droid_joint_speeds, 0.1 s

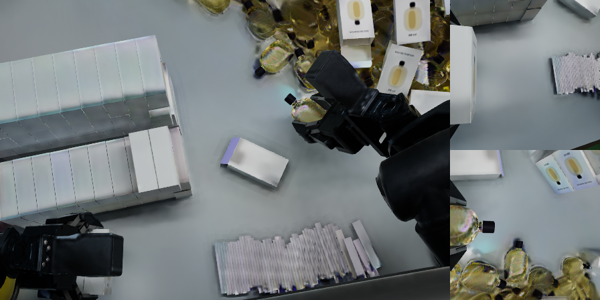R joints 5 -19 20 -116 18 62 40, 398 -144 82, 42 39 -82, 70 -71 2, 45. L joints 19 64 -24 -137 -19 35 -64, 218 214 122, -7 -34 -94, -98 18 1, 87. Camera 156 33 902, 24 -4 -97, -15 -99 0

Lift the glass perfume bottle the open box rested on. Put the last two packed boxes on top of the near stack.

[-0.03, -0.09, 0.03, 0.02, -0.13, 0.02, -0.09, 0.62, -0.03, -0.04, -0.05, 0.08, -0.02, -0.03, 0.00, 0.22]
